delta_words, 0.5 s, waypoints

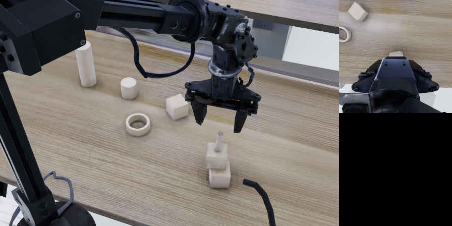R 72 448 431, 3 100 2, 96 -2 -29, 47. Camera 567, 0 71 70, 100 0 0

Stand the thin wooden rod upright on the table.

R down 16 near 1 tipnear 1 close 1
